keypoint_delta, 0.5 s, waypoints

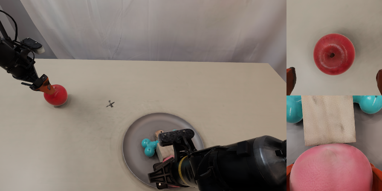R 95 465 170, -7 94 33, 98 0 20, 77. L -342 379 428, 21 94 27, 79 0 -61, 99. Camera 499, 1 71 70, 100 -2 0

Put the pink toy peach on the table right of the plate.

R505466493542502506461501490 L500500500504500497497500503
